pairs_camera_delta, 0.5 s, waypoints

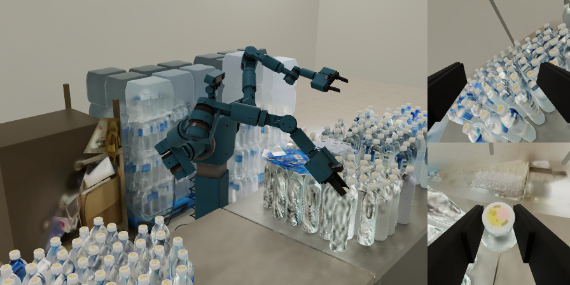R 449 164 1631, 63 77 -10, -50 30 -81, 28. L 700 -312 2565, 72 37 -59, -63 70 -33, 72. Base. Camera 984, 0 -94 -34

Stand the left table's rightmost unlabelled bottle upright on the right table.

R: position x=-171 y=+0 z=-17 rotation rx=+4.7 ry=-16.1 rz=+3.3 grip=-14 | L: position x=+0 y=+0 z=+0 | base forward=+0 left=+0 turn_left=+0.0
